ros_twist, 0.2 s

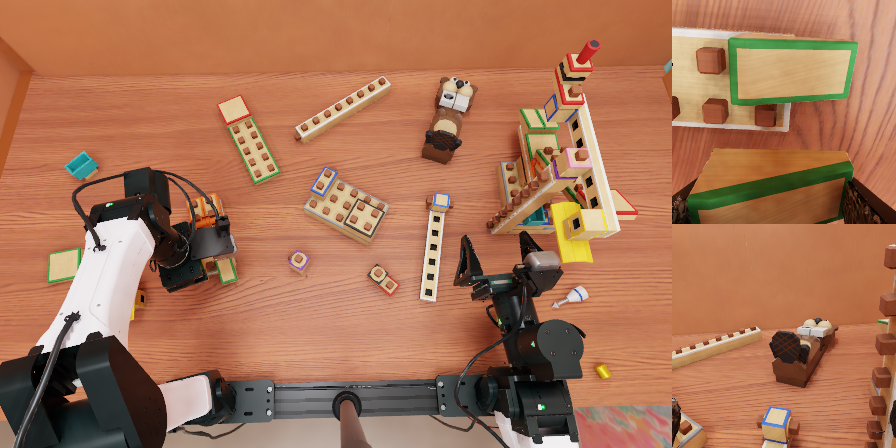R 242 -233 189, 100 8 -4, 8 -99 -10, 96. L 242 300 78, -1 0 -100, -94 -33 1, 63. Camera 60 34 796, 34 -1 -94, -3 -100 0

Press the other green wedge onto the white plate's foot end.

right_twist: {linear: {x: 0.000, y: 0.000, z: 0.000}, angular: {x: 0.00, y: 0.00, z: 0.00}}
right_gripper: {position: 0.096}
left_twist: {linear: {x: 0.000, y: -0.018, z: -0.019}, angular: {x: 0.02, y: 0.04, z: -0.05}}
left_gripper: {position: 0.023}
